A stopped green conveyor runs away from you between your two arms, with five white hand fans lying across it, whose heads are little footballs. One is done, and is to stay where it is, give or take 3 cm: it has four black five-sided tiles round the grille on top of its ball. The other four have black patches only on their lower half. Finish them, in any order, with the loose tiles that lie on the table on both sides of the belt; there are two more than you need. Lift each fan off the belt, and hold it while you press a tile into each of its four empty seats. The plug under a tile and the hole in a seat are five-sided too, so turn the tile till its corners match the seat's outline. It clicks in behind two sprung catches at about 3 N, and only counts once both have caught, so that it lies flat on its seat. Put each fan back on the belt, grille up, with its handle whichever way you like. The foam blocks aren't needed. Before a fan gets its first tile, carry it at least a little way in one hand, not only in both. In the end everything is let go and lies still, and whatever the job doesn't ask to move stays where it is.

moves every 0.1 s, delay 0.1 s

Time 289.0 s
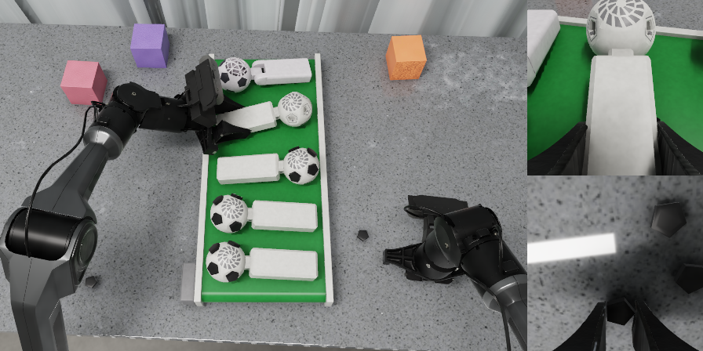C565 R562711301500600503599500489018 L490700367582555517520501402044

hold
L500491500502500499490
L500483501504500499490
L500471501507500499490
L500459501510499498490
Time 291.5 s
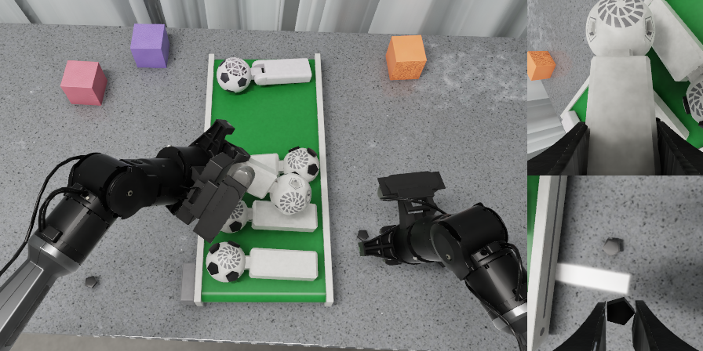C565 R544691308484595526597511520018 L489666325553575540444566451044

R464471510511487508500 L503492494525509510490
R464470510511486508500 L504491494525509509490
R463468509511486509500 L505490497524509507490
R462468509512486509500 L506490499524508506490
R462467507512487509500 L506489505521506503490
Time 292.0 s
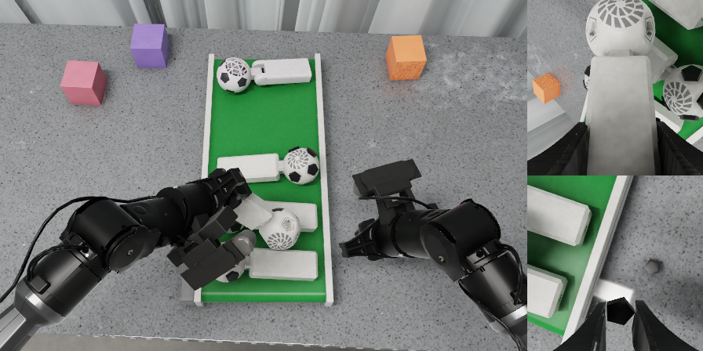C565 R534683309474592530592514537018 L488666314549574545426563477044

R462466506512487509500 L507489509518504501490
R463465505512487510500 L508489514514502499490
R463464503512487510500 L509489517512500497490
R465466503512488510500 L509490519510499496490
R467467502511490510500 L509490519510498496490
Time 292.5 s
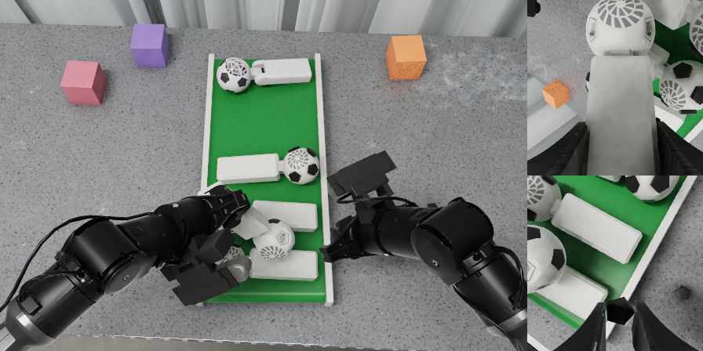C565 R524675308464587533584515552018 L488665312549573548422561486044

R470470503510491509500 L509490519510498496490
R471472503509492509500 L509490519509498496490
R476476504508494508500 L508491517508498495490
R478481505507495508500 L508492513506499496490
R477484506506495507500 L506493510505499496490
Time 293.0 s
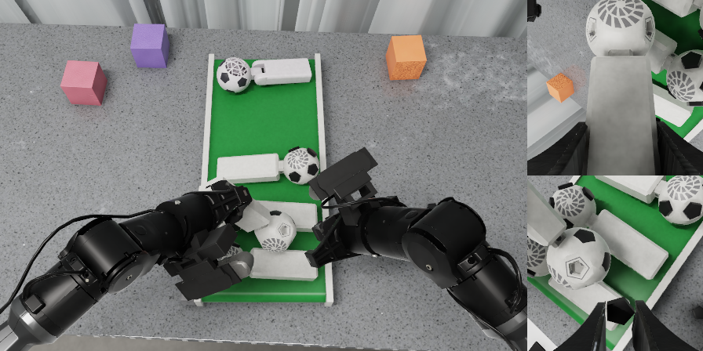C565 R518671307460585533579515559018 L489664315549570552423563488044

R479484506506495507500 L504494507503499497490
R480484506506496507500 L503495504502500498490
R481485507505497507500 L501497502
R481485507505497507500 L500497501
R482487507505497507500 L500497500
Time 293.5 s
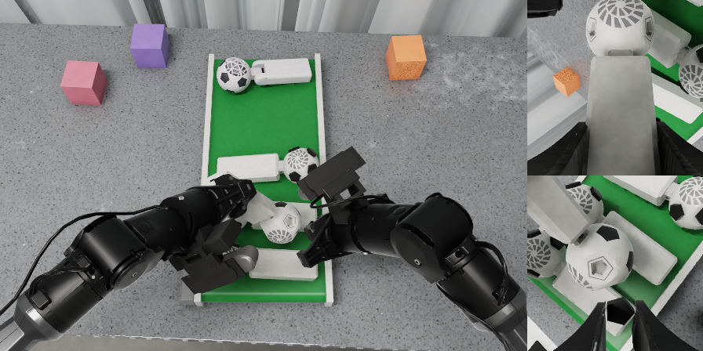C565 R515672308460586531578514561018 L490664316550568554424564489044

R482488506505497507500 L501497499
R483488506505498507500 L501498499
R484486506505498507500
R486485505505499507500
R486483505505499507500
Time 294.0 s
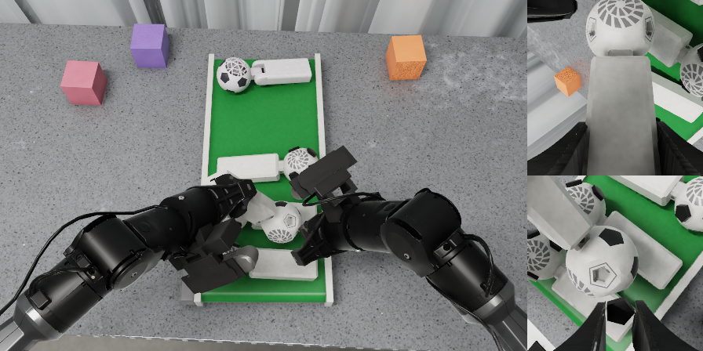C565 R514674308460587529577514562018 L490663317550568554424564490044

R487482505506499508500
R487482505506499508500
R488482505506499508500
R490484503505499507500
R493487502504499505500
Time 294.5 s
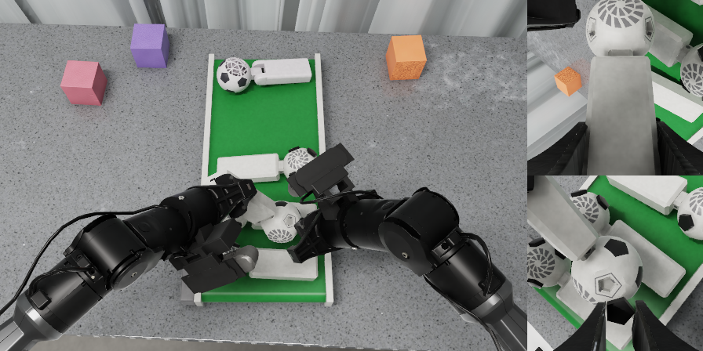C565 R511672309457585531576516563018 L490663317550568554424564490044

R496491500502499503500
R499494500
R500497499
hold
hold
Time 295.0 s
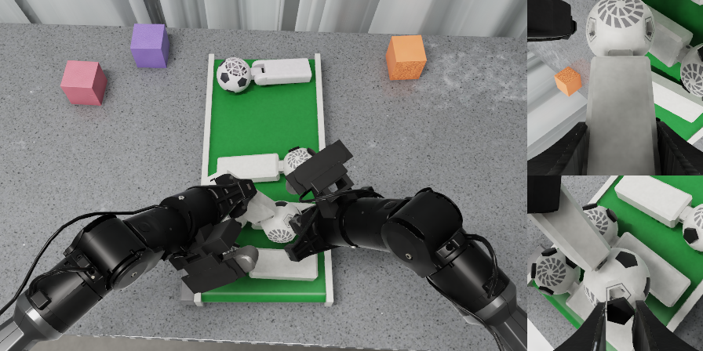C565 R510670309454583532575517564018 L490663317550568554424564490044

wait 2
R499502500
R498502500499501500500
R497504501
R497505502498501499500
R497506503
R498507503
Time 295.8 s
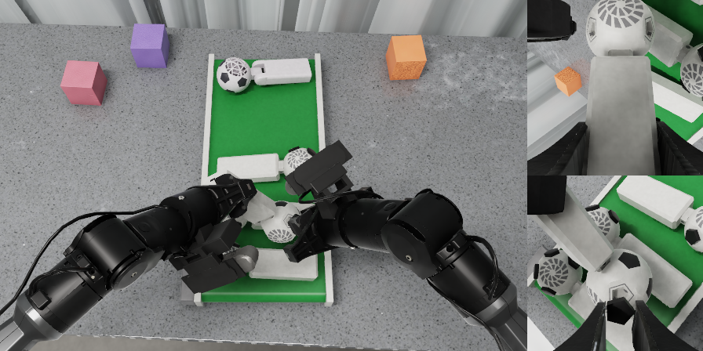C565 R510670309454583532575517564018 L490663317550568554424564490044

R498508503497501498500
R497509503497501498500
R497509503497501498500
R498508502498501498500
R499506502
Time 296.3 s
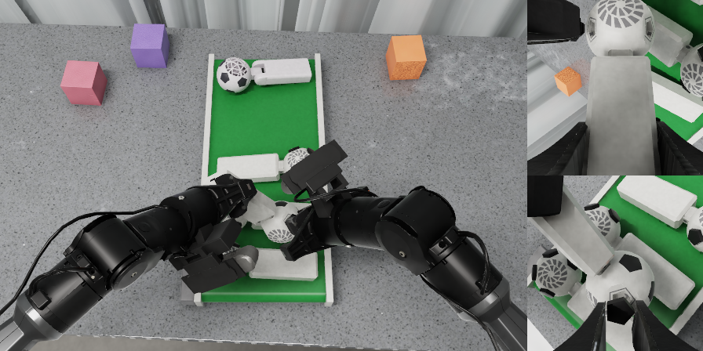C565 R509671309454583531575517564018 L490663317550568554424564490044

R499506503
R500506503
R500506503
R499506503
R499506503
R500505503
R500504502
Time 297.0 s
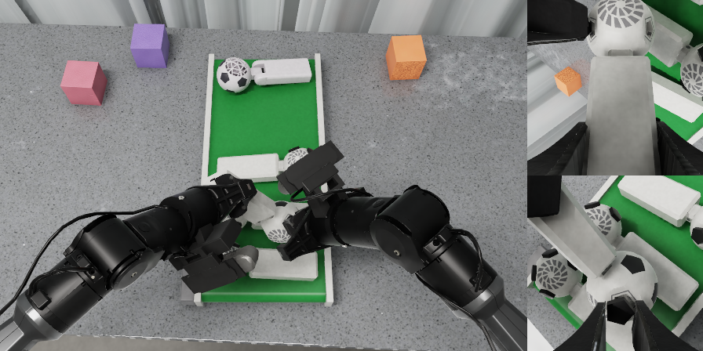C565 R508673310455584530575518563018 L490663317550568554424564490044

R500502501499500499500
hold
R500502501
hold
R499503500
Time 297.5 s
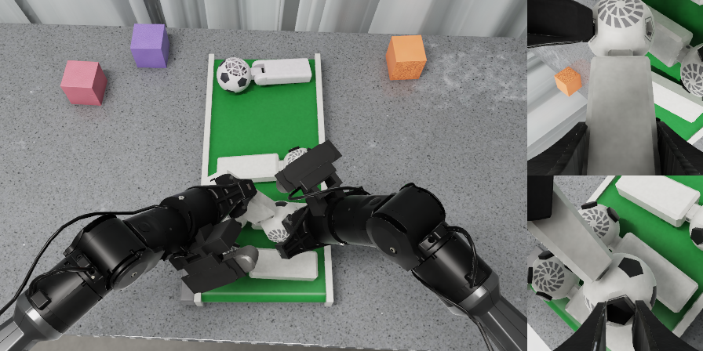C565 R508674310456584530576517563018 L490663317550568554424564490044

R498504500498499499500
R497505500
R497506501
R497507501498499499500
R497507501
R497506500
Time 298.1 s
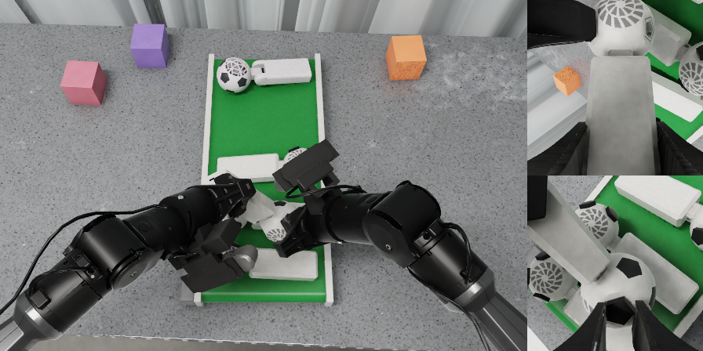C565 R507674311456585529576517563018 L489664317550568554424564490044

R497506500
R498505500
R498505500
R498505500
R498505500
R498505500
R499504500 L501498500
R499503500 L502497500
R499502501 L502497500
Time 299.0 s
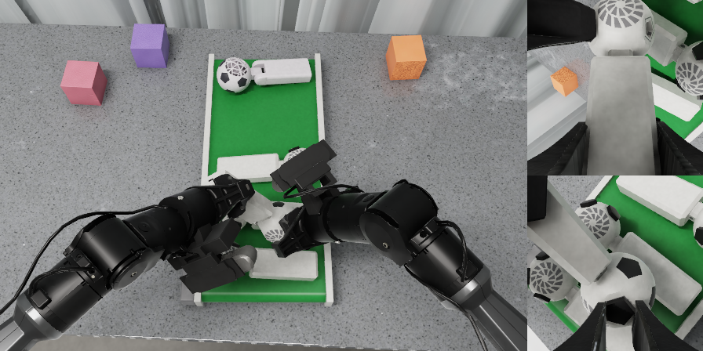C565 R507675311456585528575517563018 L489664317549568554423563489044

R500502500 L502497500
L502497500
L502497500
R501499499500500500514 L501497500
R502496498 L501497500
R503494497501500501506 L501498500
R504492497 L500498501
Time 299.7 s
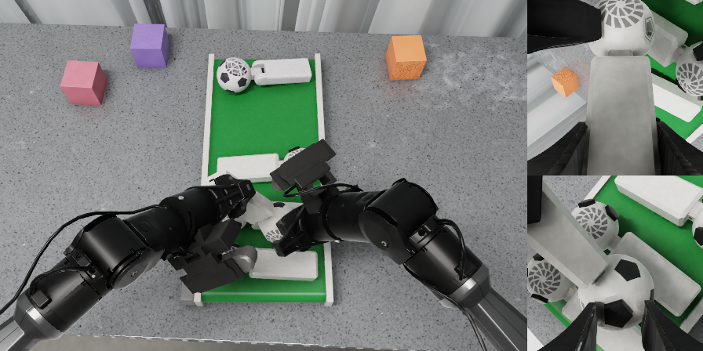C565 R507676311457586528576517563030 L489664317549568554423563490044

R505489495502501502500 L500498501
R507486494503501502500
R506487494503501502500
R505490495
R505493496 L498503500
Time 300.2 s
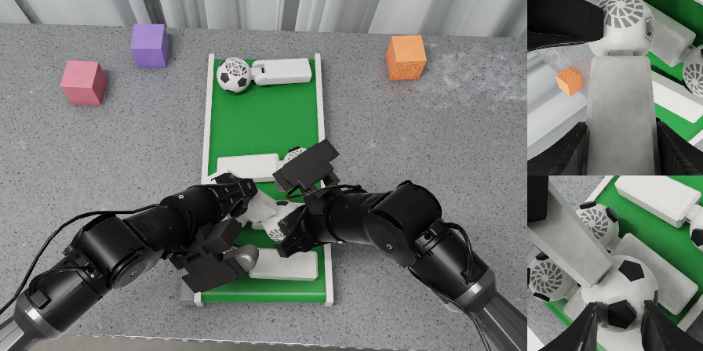C565 R508674311456585530575517564030 L490663317551567554425565490044

R505493496 L498503500
R504493496 L498503500
R503494496 L497503501
R503495498 L497504501
R502497499 L497505501
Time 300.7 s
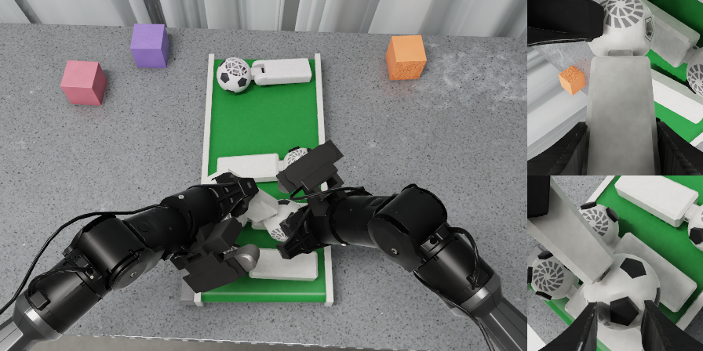C565 R508673310455584531576518563030 L491662317552566554426566490044

R501498499 L497505501
L497505500
L497505500
L498504500
L498504499
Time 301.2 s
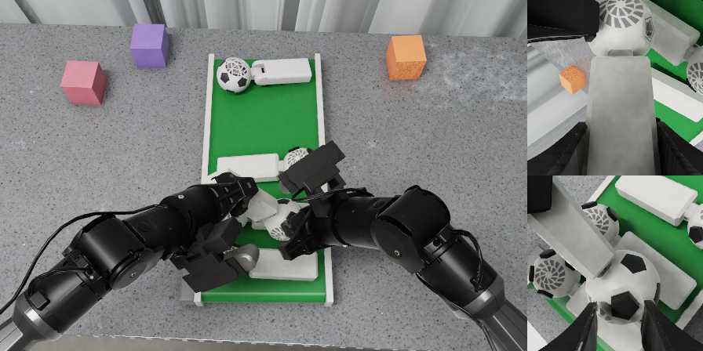C565 R509673310455584531576518563030 L490662317551566555425566491044

L499504499
L499503500
L500502500
hold
hold
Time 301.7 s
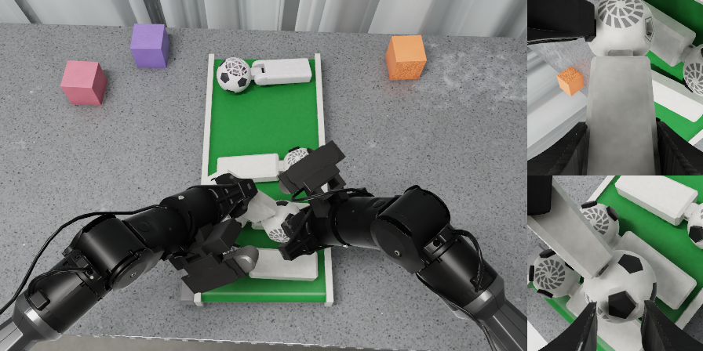C565 R509673310455584531576518563030 L490663316551567554424565491044

hold
R501498499
R502496498501499500500
R501497498
R501498499
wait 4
R498502501500499500477
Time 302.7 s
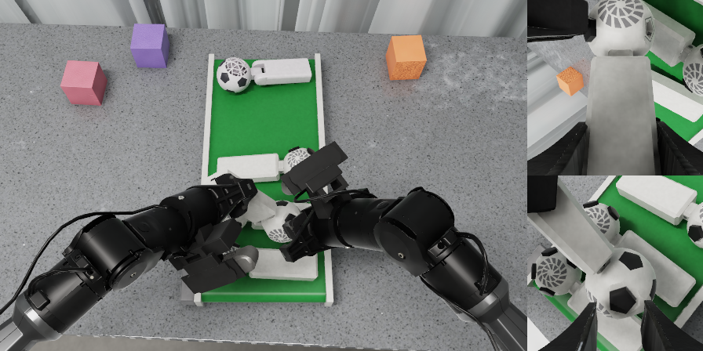C565 R509672309455584531576517563030 L490663316551567554424565490044

R497504501499499499477
R497504501499499499489
R497504501
R496507502
R495509503498500499500
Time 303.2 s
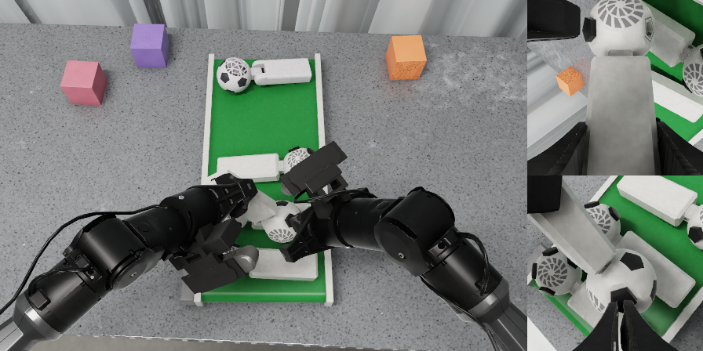C565 R509671309455584531575517564002 L490663316551567554424565490044

R495510504
R495511505497500498500
R494512505497500498500
R495510504
R497508503
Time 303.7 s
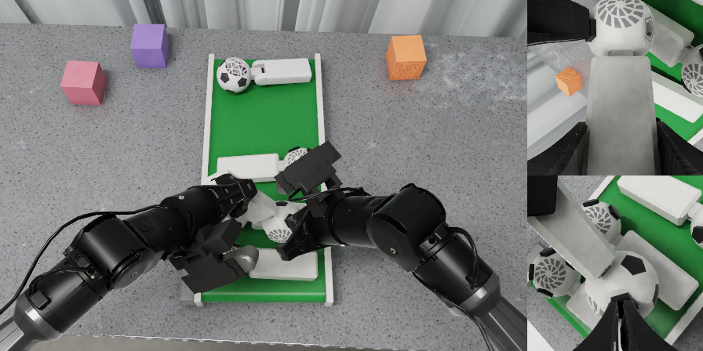C565 R508674310456585529575517564002 L490664316550568554424564490044

R498506503
R498506502 L500498500
R498506502 L500498500
R498506502 L500498500
R498505502 L501498500
R498504501 L501497500
R499503500 L501496500
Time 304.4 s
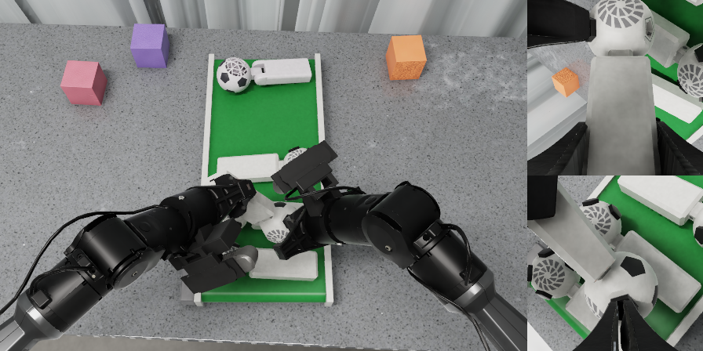C565 R507674310456585529575517564002 L490664317549568554424564489044

R500503500 L501496500
R500502500 L501496500
L501496500
L501496500
L501497500
L501497500
L501497500
L501497500
L501497500
L501497500
L501497500
R503494498502500501500 L501497500
R507486496503501503500 L501498500
R512475492506501505500 L501498500
R517464489509502507500
R521468492508504506535
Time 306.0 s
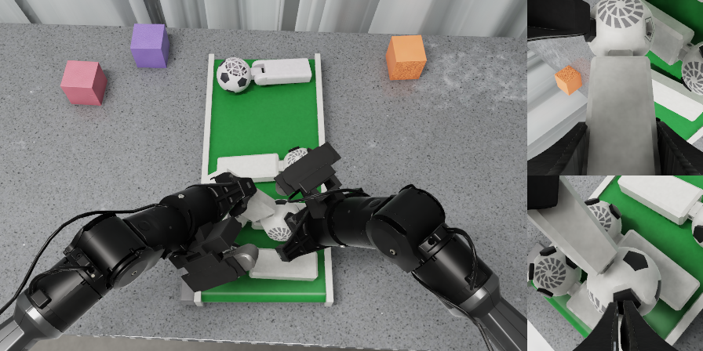C565 R509672308455584531575517564002 L490662317551566555426566490044

R523476497506506504535 L498507498
R528496506501509499522 L497509498498500503490
R532511510497511495500 L497509499498500503490
R527510509498509495500 L497509499499500503490
R526514509496510494500 L497507499
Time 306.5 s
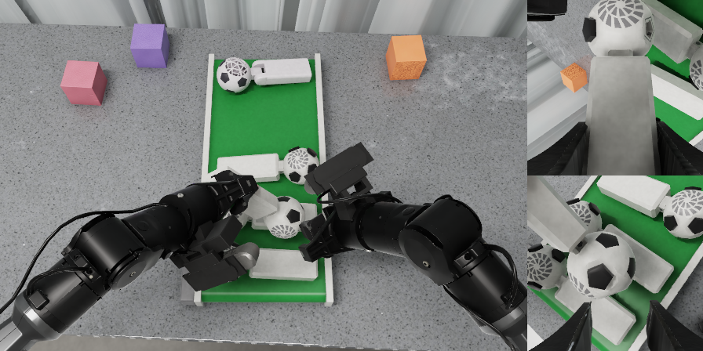C565 R518672310459584535581516557037 L490662317551566555426566490044

R527520511495511493500 L498505499
R529525512493511492500 L499502500
R529531512491511490500
R529532512491510490500
R528532510491510490500
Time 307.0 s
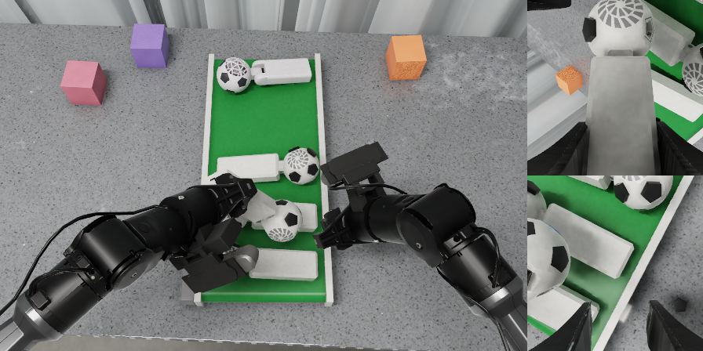C565 R526683314472591530589513544037 L490663317550567555425565490044

R528533508490510489500
R528534507489510489500
R528532505489509489500
R527531502489508490500
R525527500490507490500
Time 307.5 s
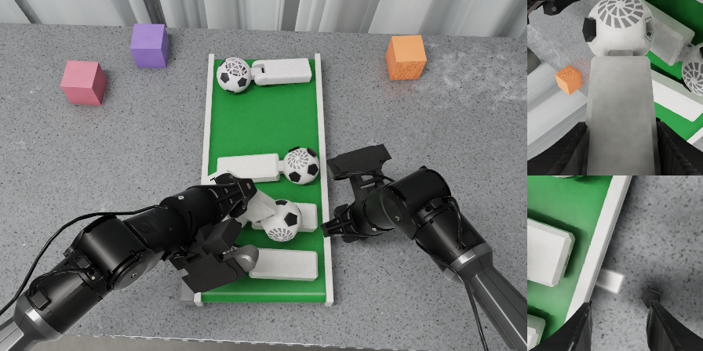C565 R534698318486597519594507532037 L490663317550567555424565490044

R523522498491506491500
R520515497493504493500
R516511495493503494500
R513510494494502494500
R512508494494501494500
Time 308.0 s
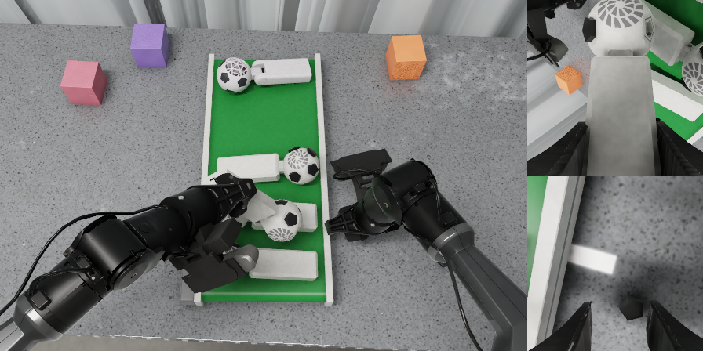C565 R538707319493599511596504527037 L490663317550567555424565490044

R512504494495501495500
R511500493497501496500
R511496493498500497500
R511495494498500497500
R510494494498500497500
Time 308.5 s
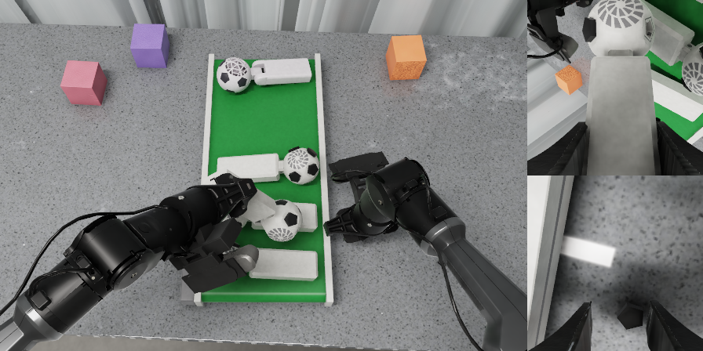C565 R538709319495600508596503527037 L490663317550567555424565490044

R510497494497500496500
R508501495497500496500
R506501497498500497500
R504503498498500498500
R504505498497500498500
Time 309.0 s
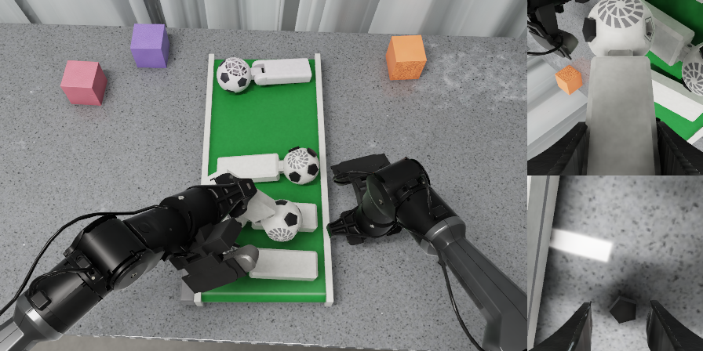C565 R540710318497600506596501527037 L490663317550567555424565490044

R504505498497500498500
R504503498
R503500498
R503499498
R503499498
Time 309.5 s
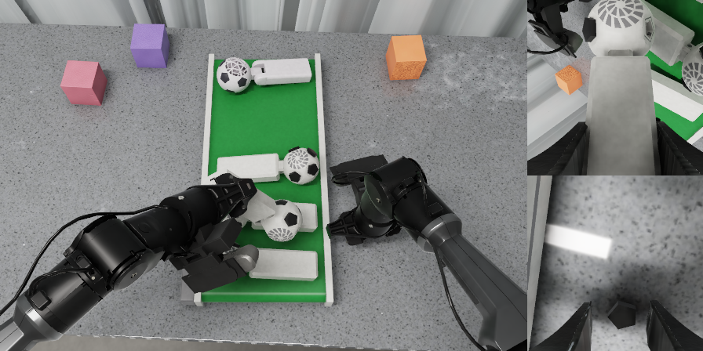C565 R540711318498600504596501526037 L490663317550567555424565490044

R503499498
R502499499
R502499499
hold
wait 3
R499499501501500500476
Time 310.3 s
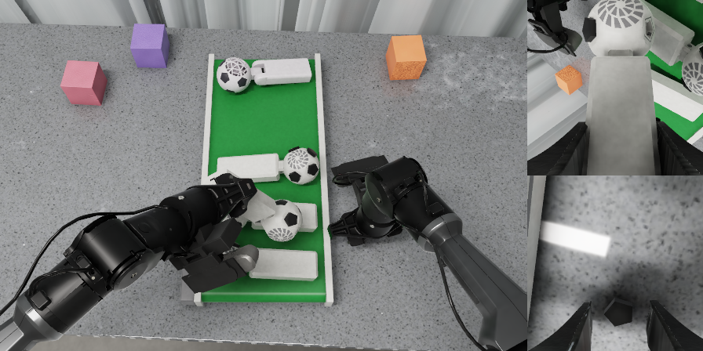C565 R541711317499600503596500527037 L490663317550567555424565490044

R499499501501500500476
R499499501500500500488
hold
hold
hold
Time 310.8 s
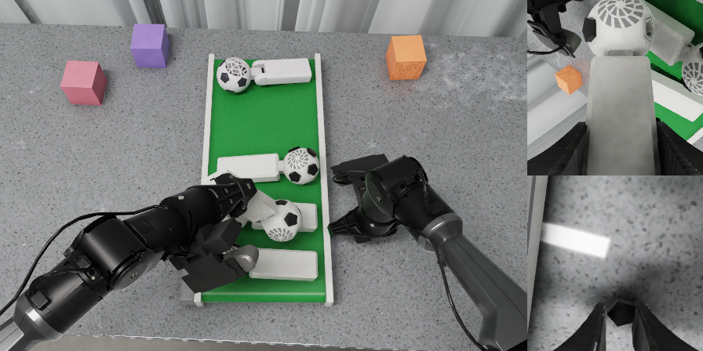C565 R541711318499600504596500527018 L490663317550567555424565490044

R500501499500500500506 L499501499498499498490
L499503497497498495490
L498505495495496491490
L498505494493494486490
R500493499502501501500 L497504494491492482490
R499485499505501503500 L495504495490490480490
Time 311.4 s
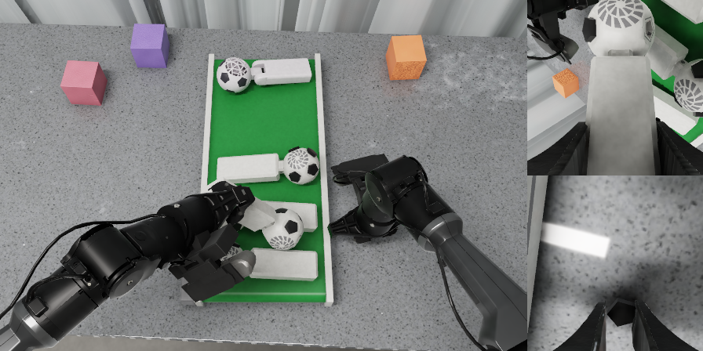C565 R541711318499600504596500527018 L489667314554566552432571482044

R495477497506503507500 L493504496489488479490
R492473495506504511500 L492505497489487479490
R485476491503508516500 L491505499490487479490
R480480489500510519500 L490505500490486479490
R476480489498512522500 L488506501490486479490
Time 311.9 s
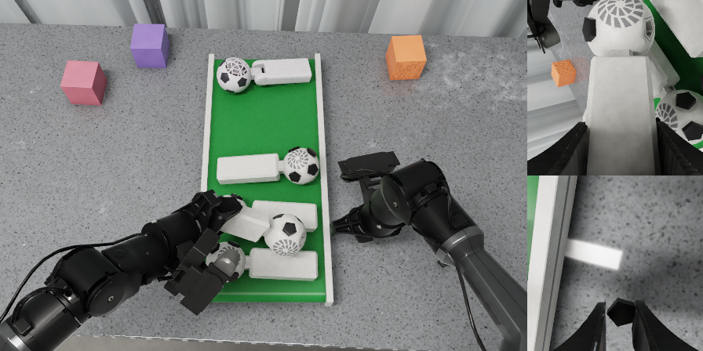C565 R537702315486599509597511521018 L485671311561559553455581462044

R473479491498512524500 L487506502490485479490
R472475493498513525500 L487506503491486481490
R471472495499513526500 L487505504492486483490
R471469497499513526500 L490503505494489487490
R471466499499514527500 L492502505495491490490
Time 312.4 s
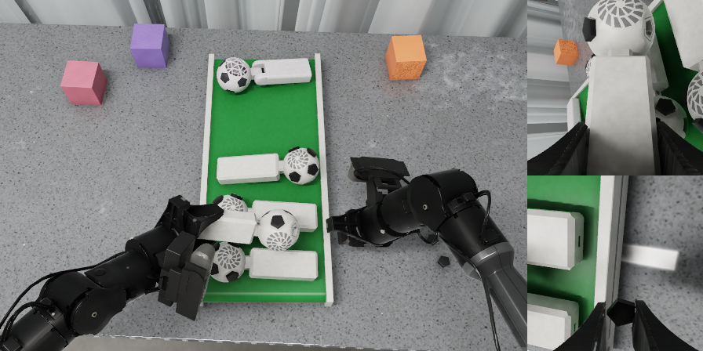C565 R529694311460591509592539506018 L480674310564552557481583447044

R472463500499514527500 L495500505497494494490
R472461501499514528500 L497499505498496496490
R474457503499513529500 L499498505499497497490
R475456504499513528500 L499499505
R481465505500510522500 L499499505
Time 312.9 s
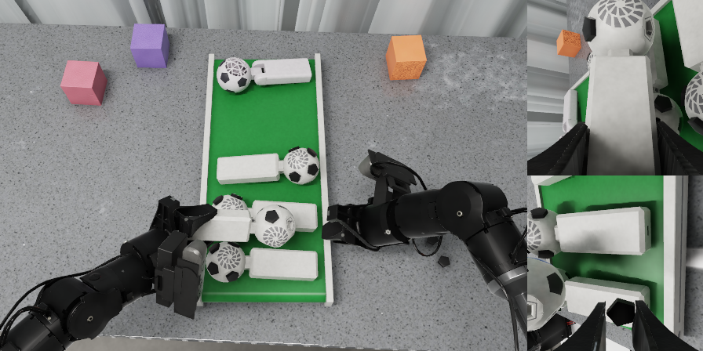C565 R521681309437576514576565492018 L479674310564550558487582444044

R484467505500509520500 L499499505
R486469506500509519500 L500499504
R486470506500509518500 L500500502
R483475507499507516500
R482480508497505514500 L501502501
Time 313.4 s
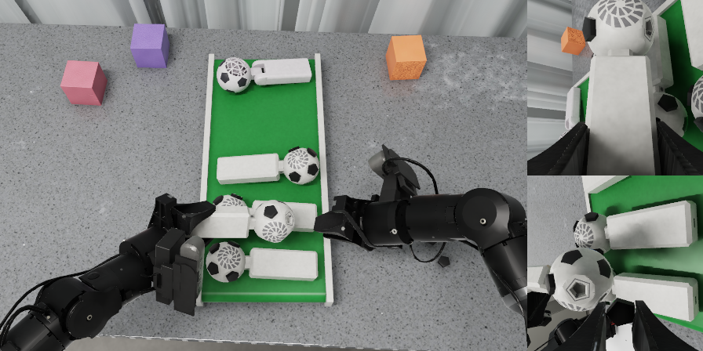C565 R518674309427565519564576487018 L479674311564549560489582444044

R482483508497503513500 L501502501
R483488508497502511500
R483491508497501509500
R483493509498500507500
R482493509498500507500
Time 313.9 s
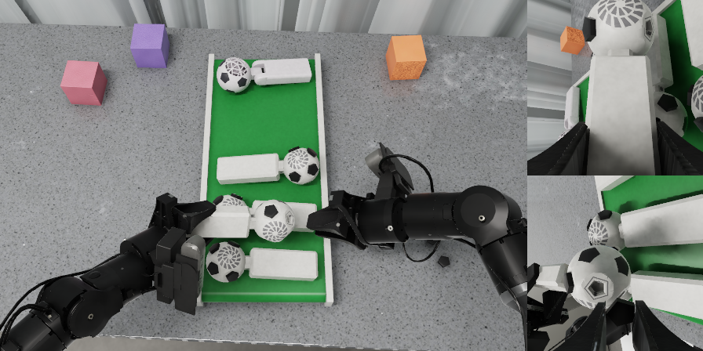C565 R515673309424563516561578484018 L479674311563549560489582444044

R483493509498500507500
R486492508499501507500
R488490508500502507500
R489488507500502507500
R489488507500502507500
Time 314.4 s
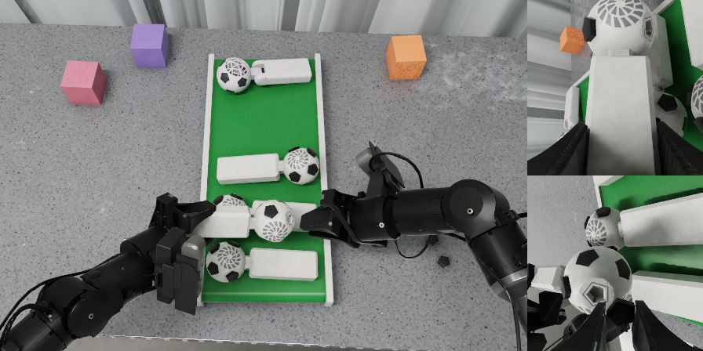C565 R513674309424563514562577484018 L479674311563549560489582444044

R490488507500503507500
R490488507500503507500
R492490506499502507500
R494492504499502505500
R496496502500501503500
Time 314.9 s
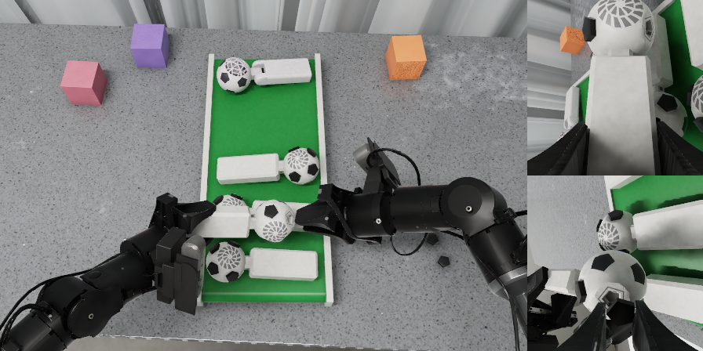C565 R511672311421559515557580482018 L479674311563549560489582444044

R499498501
hold
hold
hold
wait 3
R498501498500499500500
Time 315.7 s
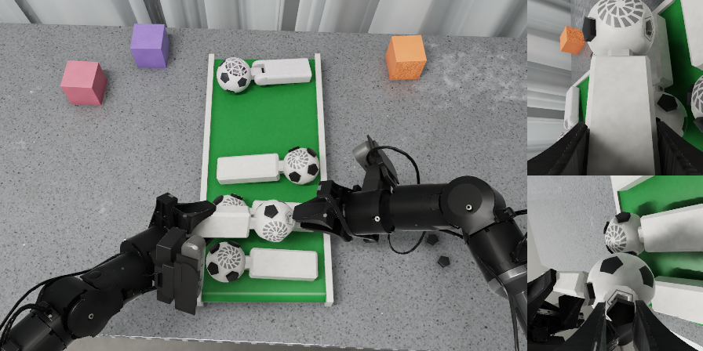C565 R510672311420558516556581483018 L479674311563549560489582444044

R496501498500498500500
R496502498499498499500
R496503500
R496503501
R497503501499499499500
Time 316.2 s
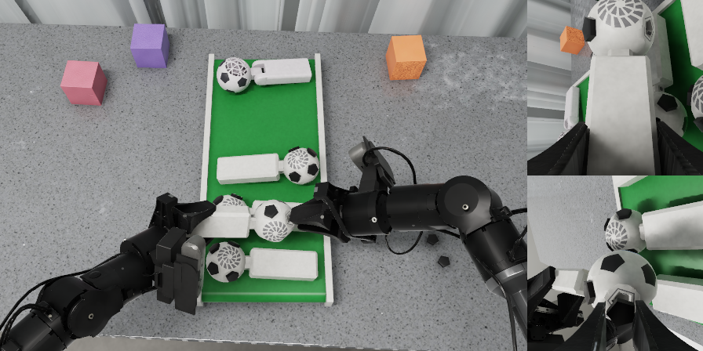C565 R509672311420559514556581483018 L479674311563549560489582444044

R498502501
R499501502
R499501502
R499501502
R499501502499500500500
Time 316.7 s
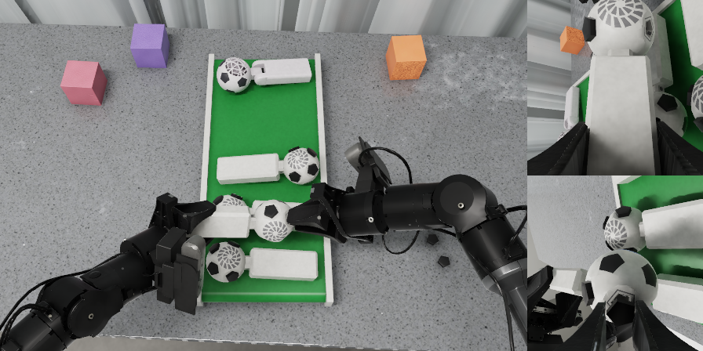C565 R508673311420559513557581483018 L479674311563549560489582444044

R500501502
hold
R499501500
hold
hold
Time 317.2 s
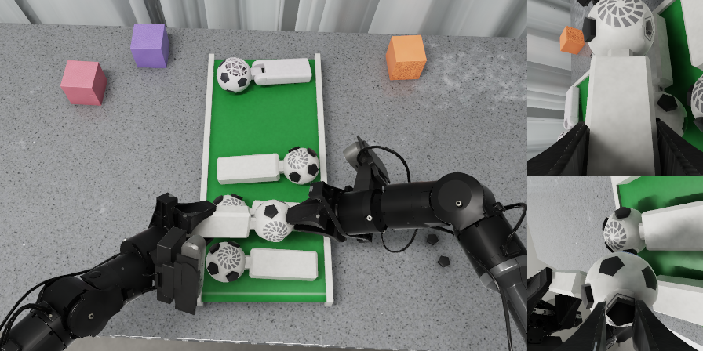C565 R508673311420559513557580483018 L479674311563549560489582444044

R499501500500499500500
hold
R497502500
R496502500499498499500
R496502500
R495503500
R496504498499498500500
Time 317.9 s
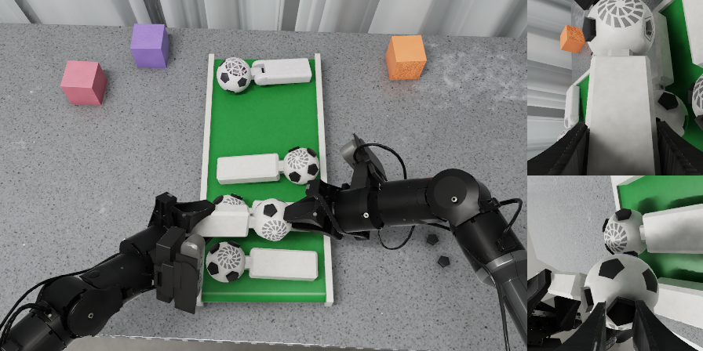C565 R507674312420560512557580483018 L479674311563549560489582444044

R496504499
R496503499
R496503498 L501498499
R497502498 L501498499
R497502498 L501498499
R497501498 L501498499
R497501498 L501498499
R497501498 L501498499
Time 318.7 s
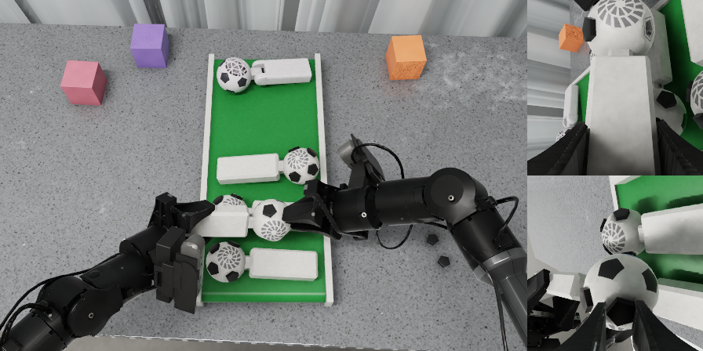C565 R507674312421560511558580483018 L479675311563550560489582444044

R497501498 L501498499
R499500498499499500514 L501498499
R501498498500500500500 L501498499
R503496498500501500506 L501498500
R506496498 L500498500
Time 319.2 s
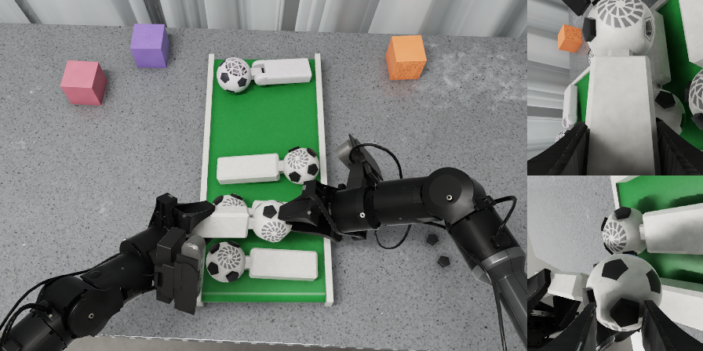C565 R506674312420560511558580484030 L479675311563550560488582444044

R509494498501503501500 L500498500
R512491498502504501500 L500498500
R511492497502503501500
R509494498 L499500501
R507496499 L498502501
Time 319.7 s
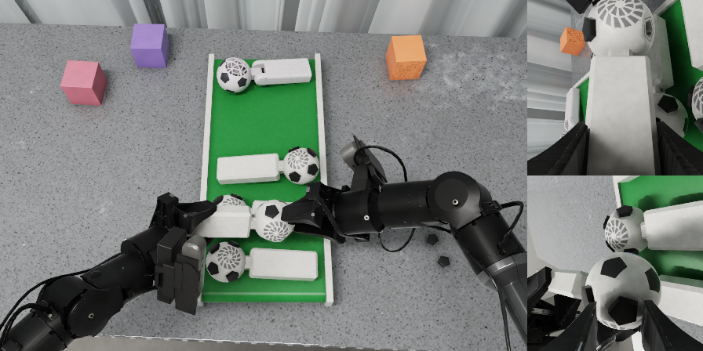C565 R507673311420559512557581484030 L480674311564549559489582444044

R507497500 L498502501
R507496500 L498502501
R507496500 L498502501
R505497500 L498502501
R503499500 L498502500
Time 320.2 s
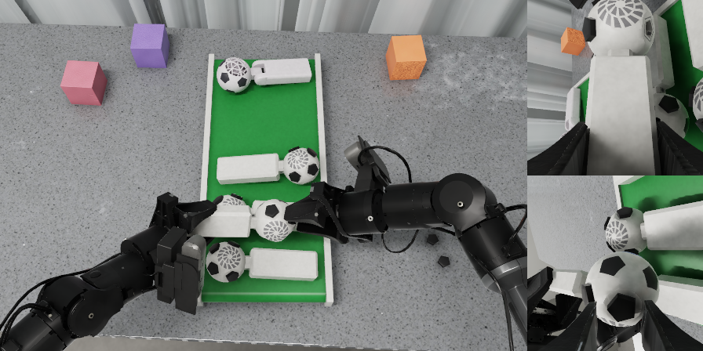C565 R508672311420558514556581484030 L480674311564549559489582444044

L499502500
L499502500
L499502500
L499502500
hold
hold
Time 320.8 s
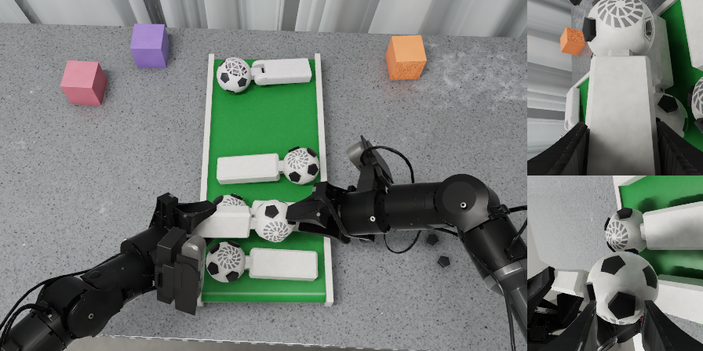C565 R509672311420558514556581484030 L479674311564549559489582444044

hold
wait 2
R500501499500500499477
R499502497499499499477
R499502497499499499489
R498502498
